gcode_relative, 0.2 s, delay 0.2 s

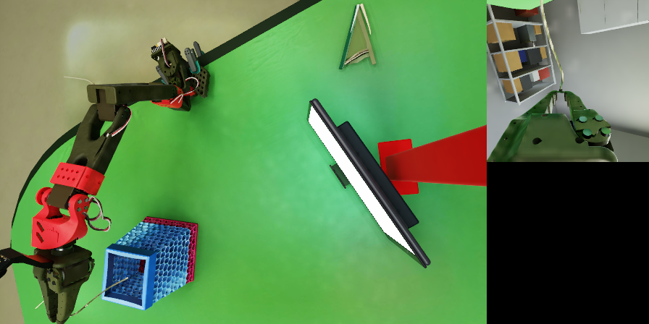R 325 -180 277, 86 -50 -11, 51 85 15, 9. Camera 275 195 557, -15 -25 -96, 35 89 -29

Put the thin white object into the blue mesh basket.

G91 G1 X1.4 Y0.2 Z-19.0 A1.6 B2.8 C0.0 S6.7
